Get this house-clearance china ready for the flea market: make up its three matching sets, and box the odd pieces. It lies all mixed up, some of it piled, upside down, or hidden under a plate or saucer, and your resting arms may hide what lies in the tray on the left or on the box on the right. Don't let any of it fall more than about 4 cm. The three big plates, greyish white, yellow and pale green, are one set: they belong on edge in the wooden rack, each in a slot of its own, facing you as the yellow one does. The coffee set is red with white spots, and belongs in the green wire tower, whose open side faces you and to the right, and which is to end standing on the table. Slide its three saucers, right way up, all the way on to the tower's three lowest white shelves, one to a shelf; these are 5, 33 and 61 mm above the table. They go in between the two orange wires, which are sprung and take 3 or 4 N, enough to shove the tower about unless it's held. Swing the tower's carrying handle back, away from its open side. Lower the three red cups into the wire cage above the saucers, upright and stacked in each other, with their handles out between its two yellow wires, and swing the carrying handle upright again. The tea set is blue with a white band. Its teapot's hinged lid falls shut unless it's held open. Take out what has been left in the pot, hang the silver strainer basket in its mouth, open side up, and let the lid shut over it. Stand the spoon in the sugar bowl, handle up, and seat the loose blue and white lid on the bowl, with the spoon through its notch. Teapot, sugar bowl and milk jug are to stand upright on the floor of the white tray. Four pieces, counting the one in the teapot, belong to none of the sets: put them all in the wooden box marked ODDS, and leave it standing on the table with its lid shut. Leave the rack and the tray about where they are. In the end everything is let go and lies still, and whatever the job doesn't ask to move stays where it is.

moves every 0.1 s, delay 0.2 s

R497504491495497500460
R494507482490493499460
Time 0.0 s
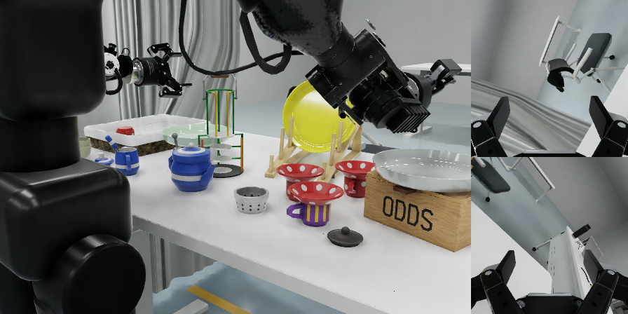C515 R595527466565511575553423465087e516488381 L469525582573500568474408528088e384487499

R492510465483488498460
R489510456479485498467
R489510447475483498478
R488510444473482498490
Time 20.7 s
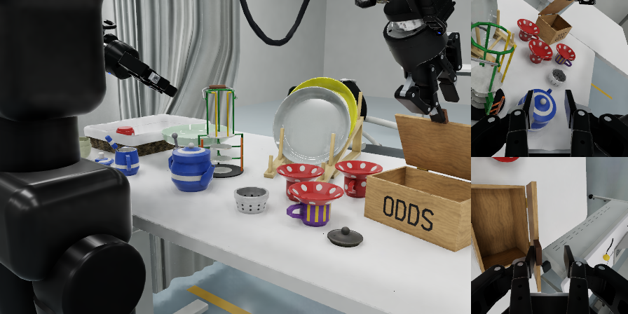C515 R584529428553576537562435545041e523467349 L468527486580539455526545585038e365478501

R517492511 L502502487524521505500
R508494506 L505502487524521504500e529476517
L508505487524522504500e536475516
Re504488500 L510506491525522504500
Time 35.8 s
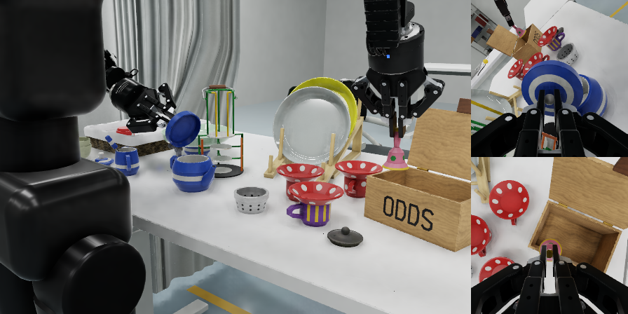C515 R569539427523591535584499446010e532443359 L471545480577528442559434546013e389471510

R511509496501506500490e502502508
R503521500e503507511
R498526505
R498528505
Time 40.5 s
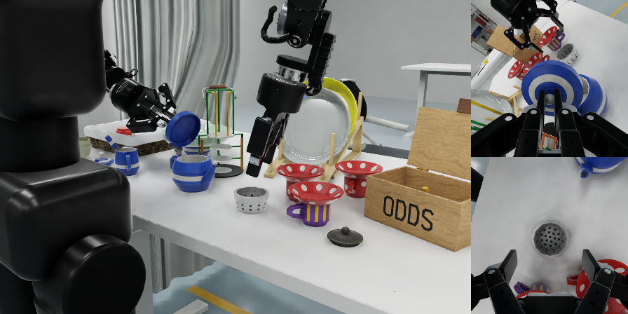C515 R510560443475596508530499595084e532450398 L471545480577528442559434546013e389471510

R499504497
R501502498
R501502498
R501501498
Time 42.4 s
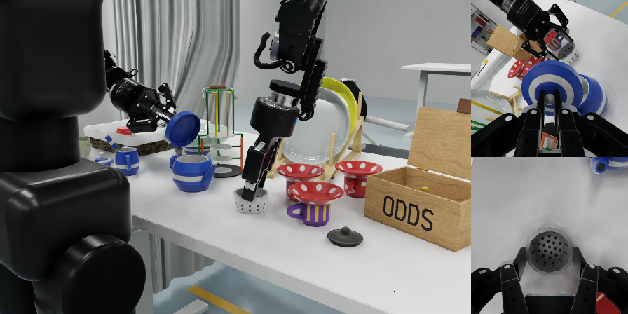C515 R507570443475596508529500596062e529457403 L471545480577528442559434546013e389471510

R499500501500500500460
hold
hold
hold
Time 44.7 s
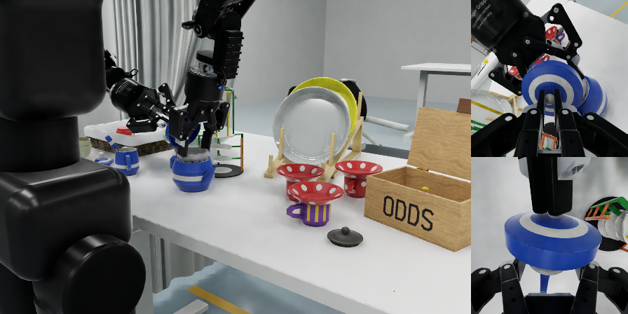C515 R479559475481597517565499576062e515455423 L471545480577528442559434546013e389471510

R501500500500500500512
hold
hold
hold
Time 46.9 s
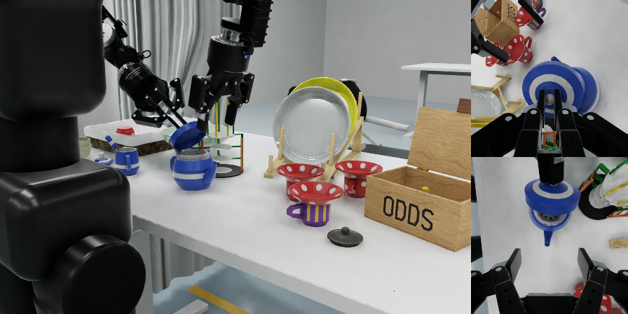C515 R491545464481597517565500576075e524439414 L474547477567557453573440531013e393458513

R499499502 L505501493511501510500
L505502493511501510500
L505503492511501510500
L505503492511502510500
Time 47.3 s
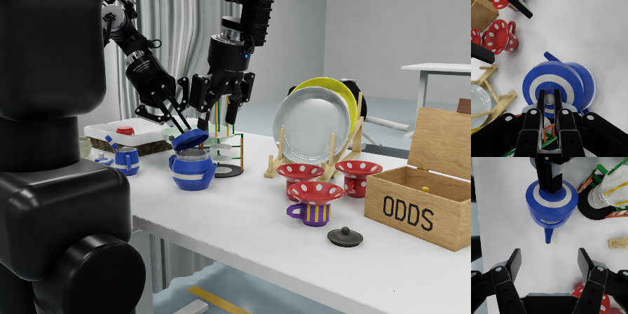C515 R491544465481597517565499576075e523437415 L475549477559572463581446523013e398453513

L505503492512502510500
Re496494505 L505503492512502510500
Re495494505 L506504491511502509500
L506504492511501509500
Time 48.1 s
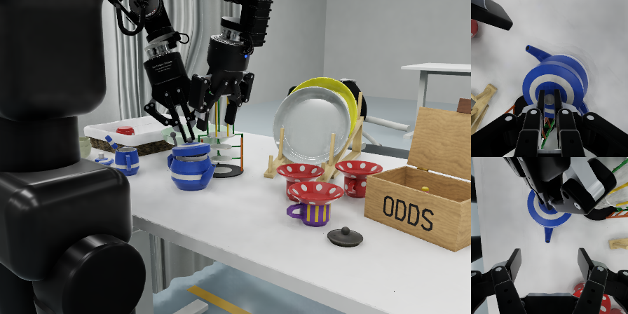C515 R491545465481597517564499576075e522436416 L477553474531595492595470508013e423449504

L504505495509501507500
L503503497505501504500
L502501498
L500500500500500500522
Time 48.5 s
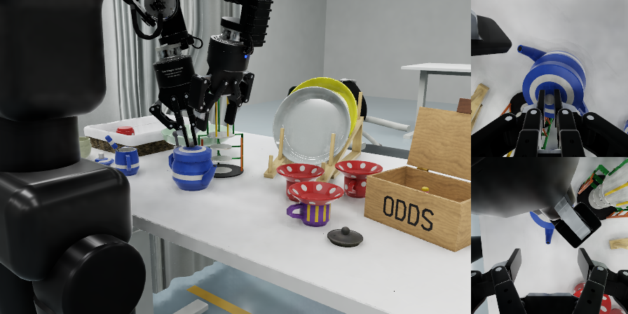C515 R491545465480597517565500576075e522436416 L477555473521598504598479505013e433449496

L500500500500500500522
L500500500500500500516
hold
hold
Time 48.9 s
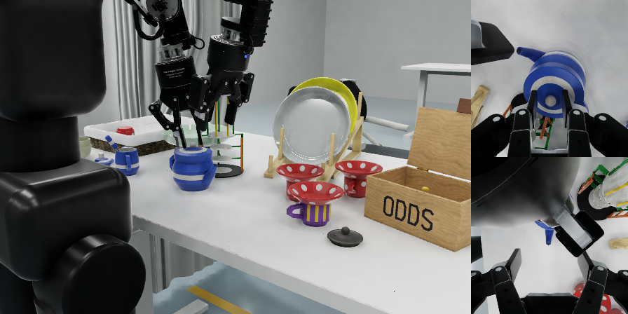C515 R491545465480597517565500576075e522435416 L478555473520598505598480504032e434449495

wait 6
L498488499
L496476499
L494474503497497500509
L492478507494493499509
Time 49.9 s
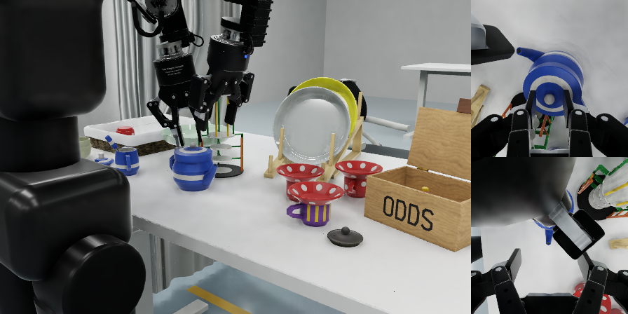C515 R491545465480597517565500576075e522435416 L477552472520598505598480504034e433447496

L488487515487485499506e473485521
L486495520482480498500e465492525
L486498528482477498500
L483500526480476498500
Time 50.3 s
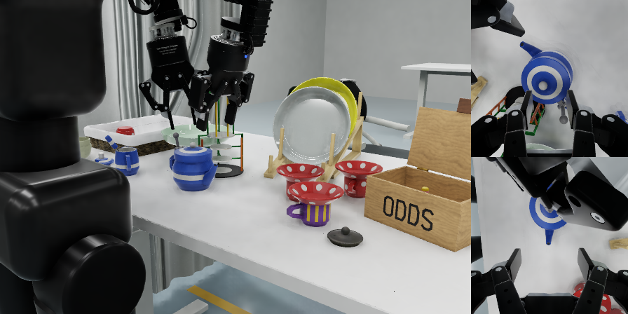C515 R491545465480597517565500576075e522435416 L473545474521598494596481520042e425442502

L484507525481477498500
L484515525482479499500
L486528520484482500500
L487537518487483500500
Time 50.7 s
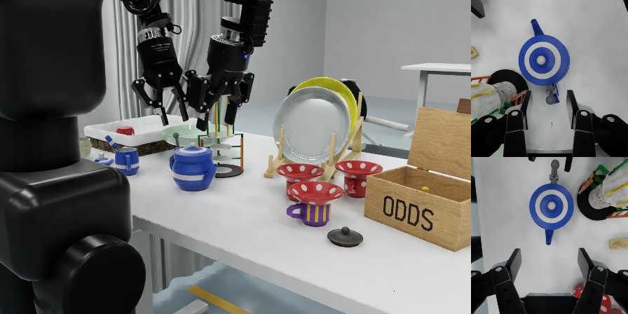C515 R491545465480597517565500576075e522435416 L468546482529592475585488552042e409445511

L489533510490488500500
L492526507493492500500
L496513503497496500500
L498505500
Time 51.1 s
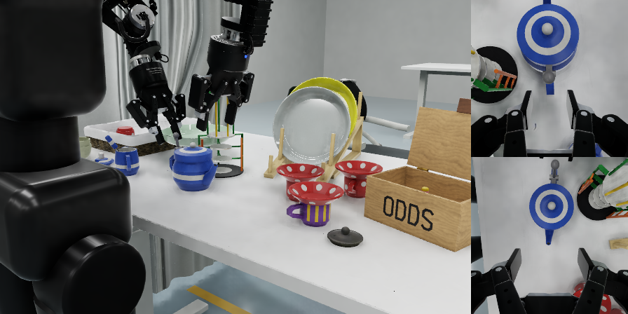C515 R491545465480597517565500576075e522435416 L465558488536587466573497568042e402455512

hold
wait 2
L502506497
L504513494
L505516492
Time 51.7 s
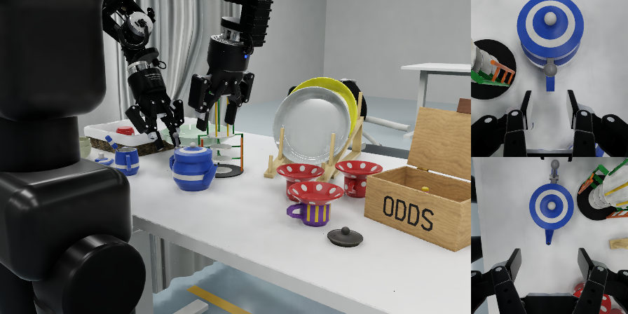C515 R491545465480597517565500576075e522435416 L464560488536586465571498570042e402458512

L505516492
L505516493
L504515493
L502509495500500501460
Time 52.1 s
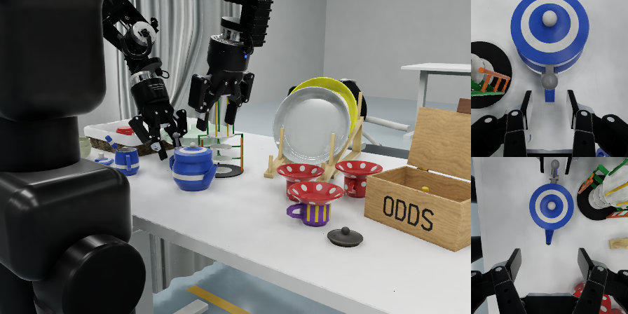C515 R491545465480597517565500576075e522435416 L466566486537586465571498570042e405462510

L500504498500500501460
L499501501500500500471
L499501501500500500489
L499501501500500500489
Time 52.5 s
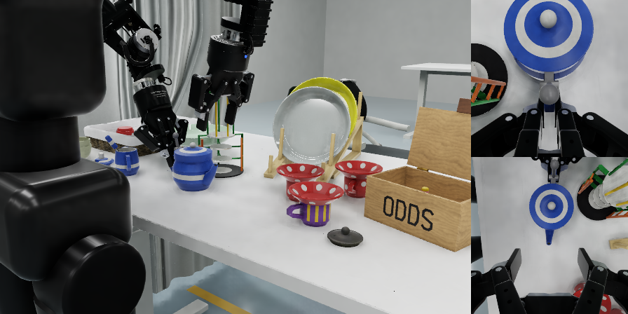C515 R491545465480597517565500576075e522435416 L467569484536587465571498570012e407464509

L499501501500500500489
hold
hold
hold
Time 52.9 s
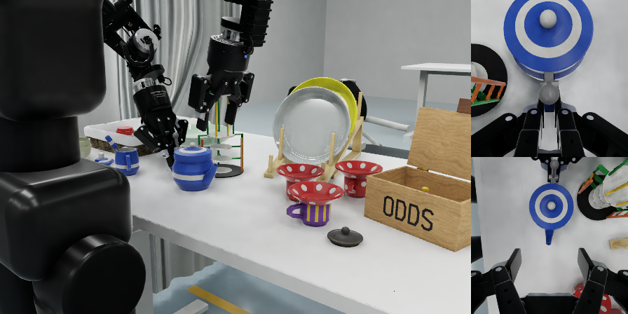C515 R491545465480597517565500576075e522435416 L467569484536586465571498570012e406464509

hold
L499494501
L499488501
L497474503500497500490
L495464504500494499490
L487450511500488498490
L479441516500483499490
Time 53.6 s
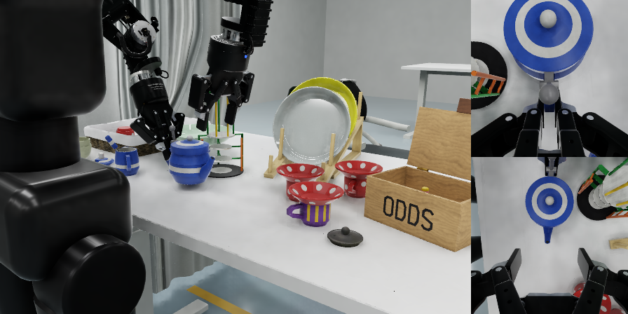C515 R491545465480597517565500576075e522435416 L465563484536587466569500572012e403459511

L475438522500480499490
L475439523501479498490
L476449531501476498490
L477458538501474498490
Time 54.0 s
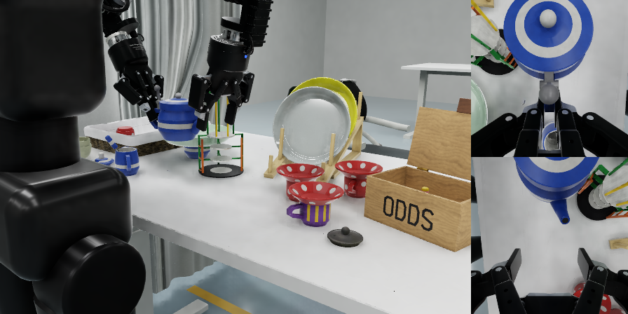C515 R491545465480597517565500576075e522435416 L457542490543587475550500587012e385445514

L478474549502471499490
L479484554501469499490
L479493559501467499490
L479497563501466499490
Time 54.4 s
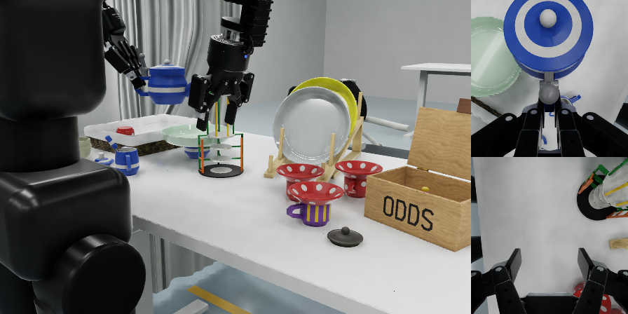C515 R491545465480597517565500576075e522435416 L449529503549587491519500598012e368437510

L482504562501468500490
L486509561501470500490
L492519559501473500490
L498527557501476499490
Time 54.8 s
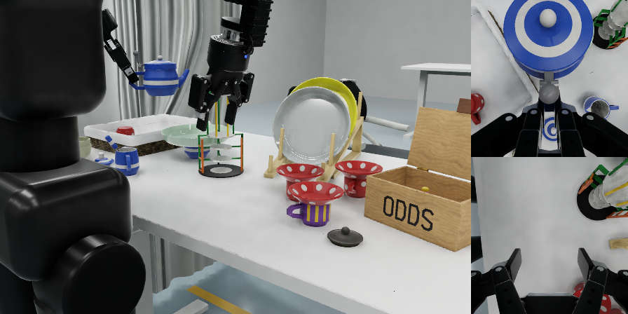C515 R491545465480597517565500576075e522435416 L440529530546587517467499594012e362437508

L502536555500478500490
L505541554500480500490
L508539547501483500490
L508536539500486499490
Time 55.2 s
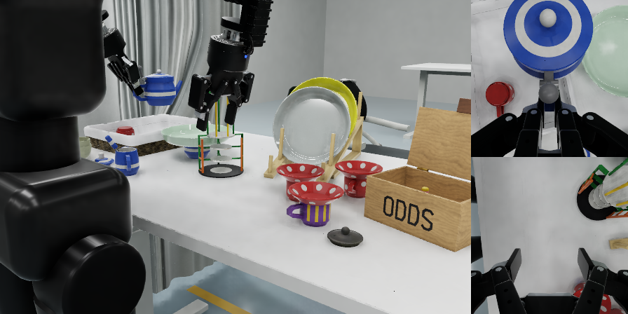C515 R491545465480597517565500576075e522435416 L438540555537587533436499577012e370444512

L508535523500492499490
L505536511500496500490
L505535500
L503532499
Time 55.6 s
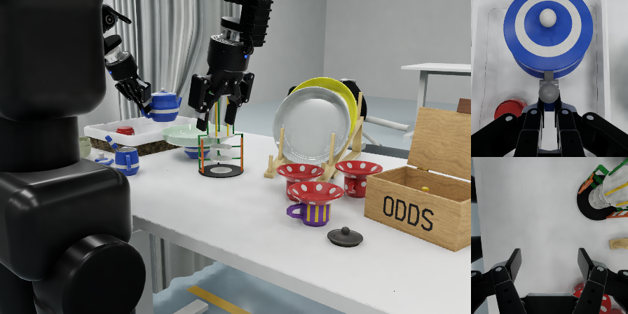C515 R491545465480597517565500576075e522435416 L439555569531587539424498564012e383457513

L503522498
L502514499
L503505501501501499514
L502501501501500499514
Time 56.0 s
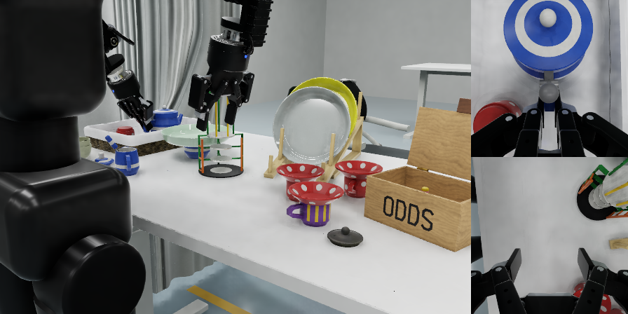C515 R491545465480597517565500576075e522435416 L439566569530587539423499564012e389465512

L501500500500500499512
hold
hold
hold
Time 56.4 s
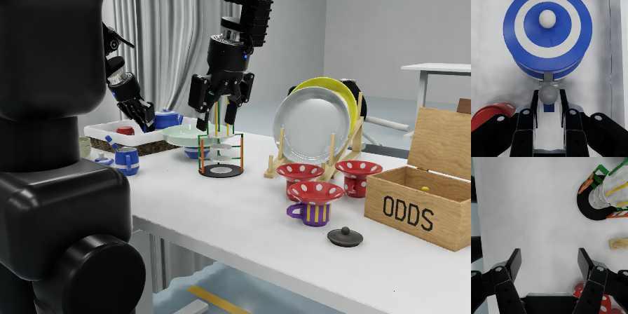C515 R491545465480597517565500576075e522435416 L440567569531587539423499564025e390466511

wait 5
L496489495
L492478490
L485473487501502499540
L481474485502504497540
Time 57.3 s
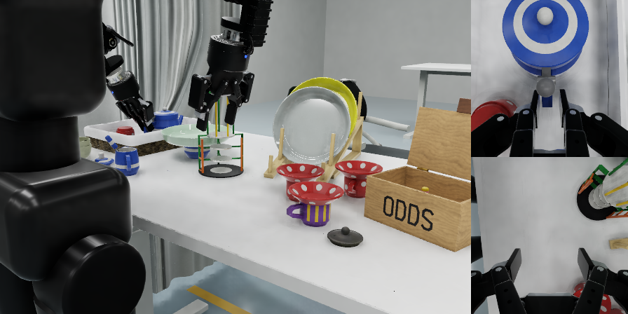C515 R491545465480597517565500576075e522435416 L439565567531587539424499564025e386464512

L469485476504508494540
L460494469506512492532
L447505459506515491520
L445506457507516489509
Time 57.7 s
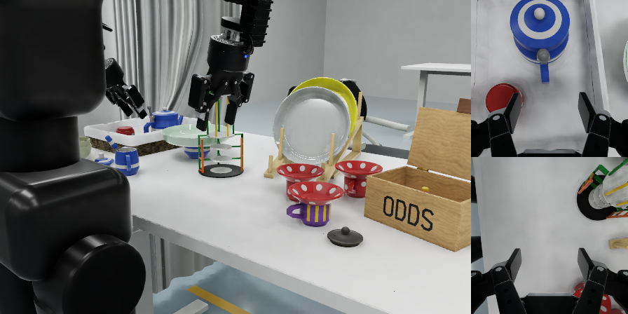C515 R491545465480597517565500576075e522435416 L432556559542581540431501572073e371454511

L441512455506516490500
L442516455506516491500
L448518460506513493500
L455518464504512494500e485526484
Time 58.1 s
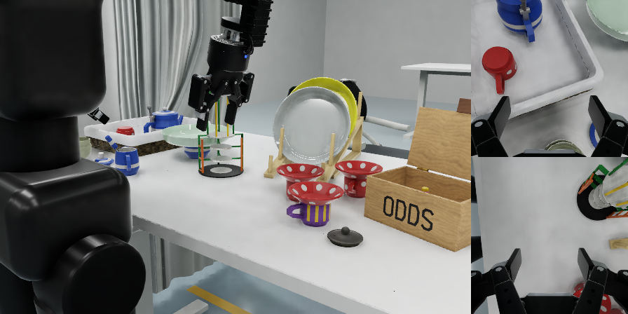C515 R491545465480597517565500576075e522435416 L417556545563569536448502586087e357452506

L470515472502509495500e488525485
L474514479501505497500
L487508487
L495504495
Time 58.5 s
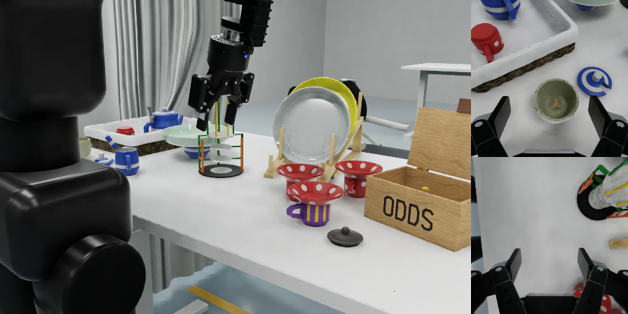C515 R491545465480597517565500576075e522435416 L399561531576558529465499594087e351461500

hold
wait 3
L507505501
L512509503
L516511504
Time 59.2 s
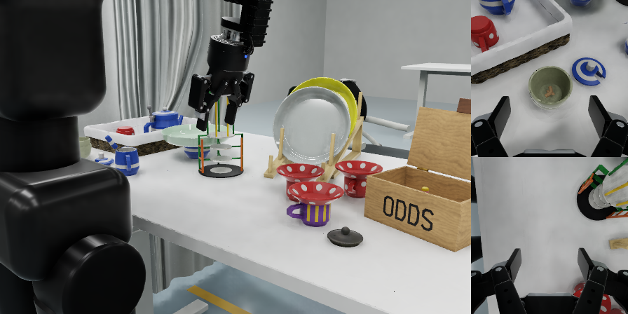C515 R491545465480597517565500576075e522435416 L397563529577557528466500594087e351464499

L516510505
L515510504
L514509504e501511496
L509505503501500500460e498507495
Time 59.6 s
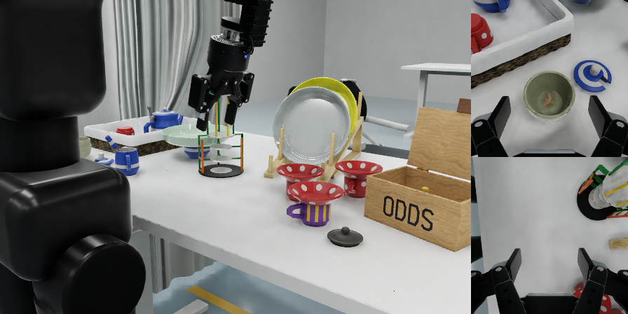C515 R491545465480597517565500576075e522435416 L402567530577557528466500594087e353467499

L500503500500499501460
L498502498499500501460
L500500499500500500460
L500500500500500500460
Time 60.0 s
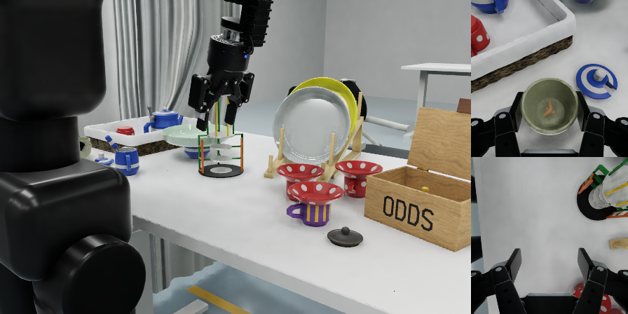C515 R491545465480597517565500576075e522435416 L405568531577557528466499594059e353470498

L499500501500500500460
hold
hold
hold
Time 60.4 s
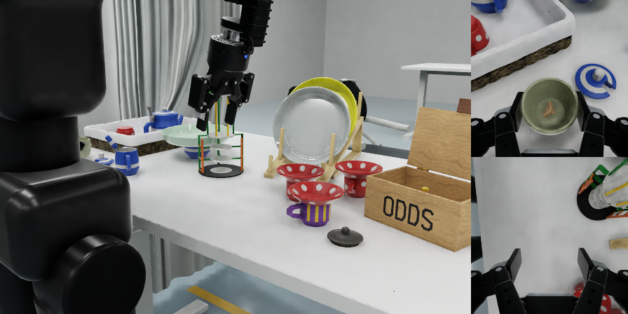C515 R491545465480597517565500576075e522435416 L405568531577557528467499594059e353470498

hold
R499494500501494497460 L501494500
R498489501503488494460 L500488500
R494481501505479490463 L505482497501501500490
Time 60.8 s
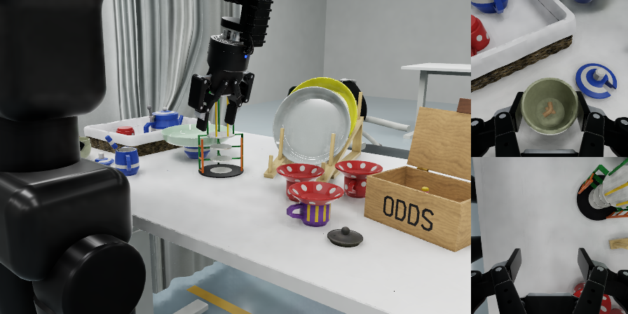C515 R491544465481597517564499577069e522434417 L405568531577557528466499594059e353469498

R493476500506474488482 L509479494501502501490
R492473501507472487493 L524480482502505502490
R493473501507472486500 L535481474504508503490e495479502
R492476501507471485500 L548480465504510502490e497484502
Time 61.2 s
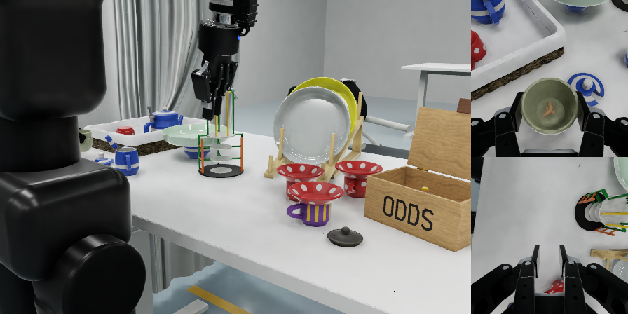C515 R489537465489597520537485592027e518426418 L408562528577558527469498595059e351462500

R492480501507471485500 L550479463505510502490
R492488500506473487500 L553479460504511503490
R493493500506475488500 L555478460504511503490
R493496500506475488500 L556477460505511502490
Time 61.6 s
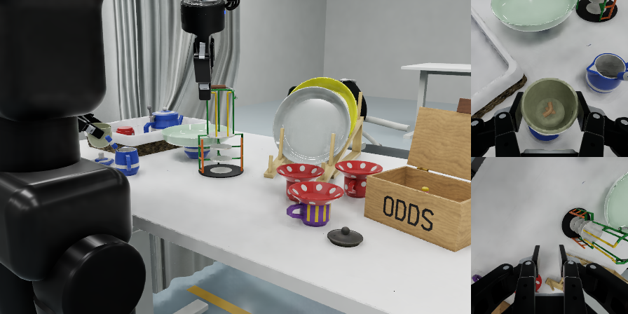C515 R486528466500596528493472596027e511416420 L426556514576561519483491598059e351457501

R493498499506473487500e489497507 L557477458504512502490
R492500499506473486500e489499507 L557477457504512502490
R491501498506474487500 L558476457504512501490
R493501498504479490500 L558477455504513501490
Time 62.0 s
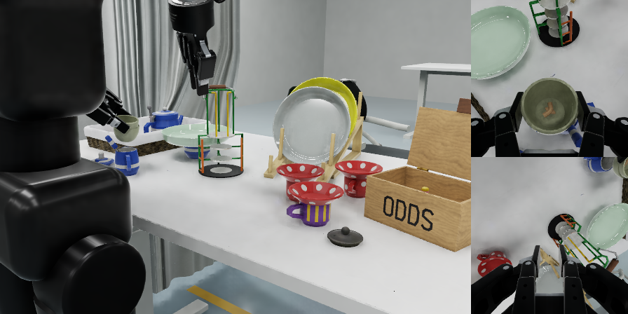C515 R483526466505592539453468582027e505412423 L446550498574566512498483599059e357458505

R496501498503485493500 L558477455504513502490
R499504500502493496500e503506502 L555478458504512501490e548527505
R500507500e509511501 L552479460503511501490e550524501
R500506500 L537486468502508501490
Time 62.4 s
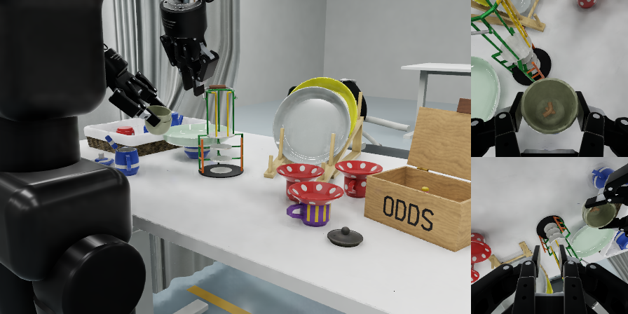C515 R481526466505589546430470565027e500412426 L463544485572569506513478597059e370465509

R500502501 L528488478502506500490
L514494490501503500490
L506496496
hold
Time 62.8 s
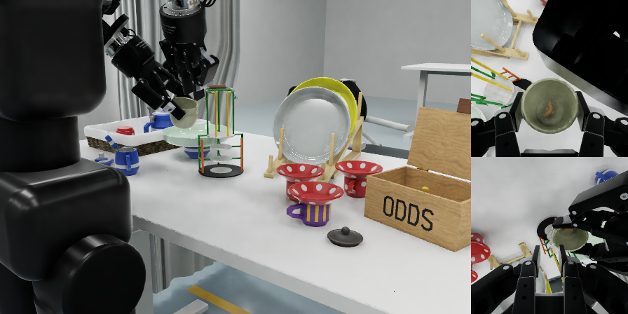C515 R480528466505589546429471564027e502415426 L479538472571571500525475594059e386472509

hold
R500506503502501501500
R500512506505501501500
R500516505
R499517504
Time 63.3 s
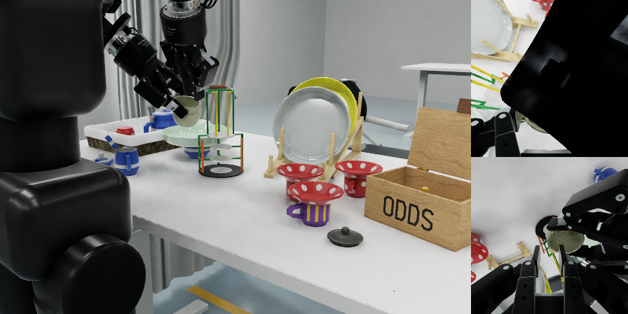C515 R481529468505587548430469564027e503417427 L480537472571571500525475594059e387472509

R500516507e508519503
R500516506e510520501
R500509503499501501473
R500503500500500501473
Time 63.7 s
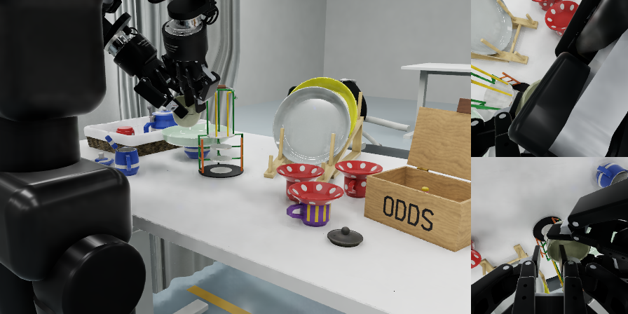C515 R481534470505587550429468563027e504423429 L480537472571571500525475594059e387472509

R499500500500500500484
R500500499500500500491
R501500499500500500491
R500501499500500500491
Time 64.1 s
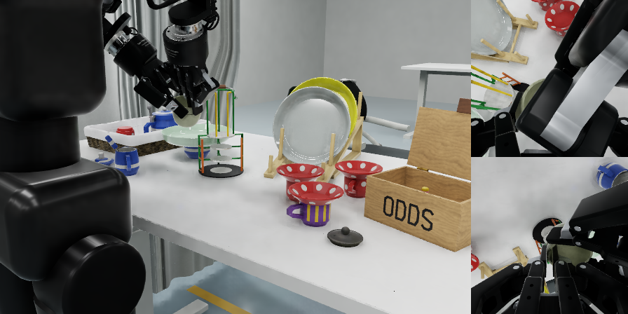C515 R481537471505587550430468563010e506426429 L480537472571570500525475593059e387472509

hold
hold
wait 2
L500500500500500500518
L500500500500500500518
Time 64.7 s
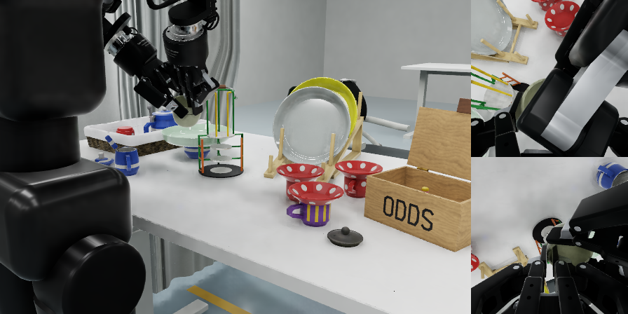C515 R481537471505587550430467563010e506426429 L480537472571570500525475593059e387472509

L500500500500500500516
R500499501500500500493
R500499501500500500493
R499499501500499500493
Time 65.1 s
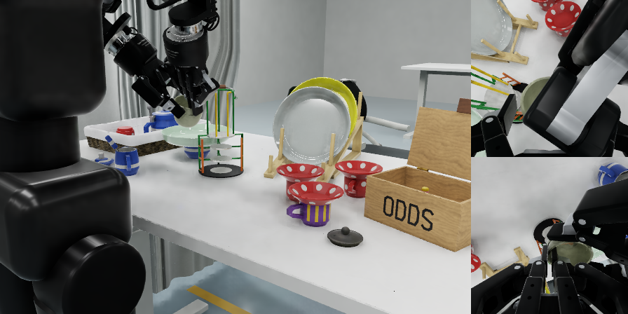C515 R481537471505587550430468563007e506426429 L480537472571570500525475593075e387472509

hold
L491491500
L481481501
R511500495499504500493 L477480506501501501500
